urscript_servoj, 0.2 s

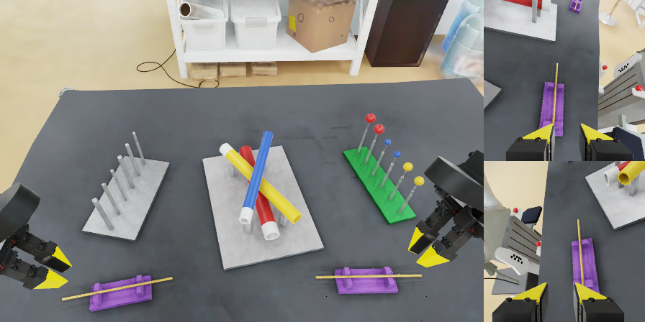R joints 24 -12 -12 127 -5 27 -60, 410 -253 110, -33 51 -80, 92 -1 -39, 23. L joints 19 -2 1 130 19 37 80, 391 294 113, -12 -53 -84, -95 -17 24, 23. Camera 183 23 592, 66 -1 -75, -2 -100 -1
servoj([0.4148, -0.2164, -0.2088, 2.2181, -0.0913, 0.4727, -1.0390]) # right
rq_move(184) # right
servoj([0.3361, -0.0356, 0.0216, 2.2616, 0.3392, 0.6421, 1.3966]) # left
rq_move(186) # left

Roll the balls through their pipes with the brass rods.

servoj([0.4182, -0.2097, -0.2060, 2.2179, -0.0902, 0.4712, -1.0365]) # right
rq_move(182) # right
servoj([0.3319, -0.0274, 0.0191, 2.2644, 0.3344, 0.6374, 1.3971]) # left
rq_move(182) # left
